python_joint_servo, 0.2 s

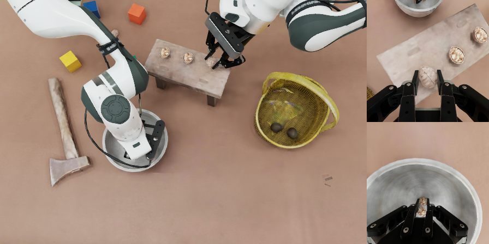R joints 24 57 12 -72 -13 128 -37, 630 -119 21, 0 0 -100, 97 -25 0, 26. L joints -130 -57 88 -134 71 138 -36, 419 117 232, 16 -43 -89, -76 -62 17, 33. Camera 873 49 1033, -31 -2 -95, -3 100 -1
right.servo_j([0.420, 0.995, 0.211, -1.251, -0.233, 2.229, -0.643])
right.gripper.move(0.026)
left.servo_j([-2.273, -0.990, 1.536, -2.335, 1.235, 2.412, -0.623])
left.gripper.move(0.033)

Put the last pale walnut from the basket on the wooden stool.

right.servo_j([0.417, 0.984, 0.213, -1.265, -0.231, 2.227, -0.643])
right.gripper.move(0.000)
left.servo_j([-2.299, -1.012, 1.576, -2.315, 1.253, 2.441, -0.590])
left.gripper.move(0.000)
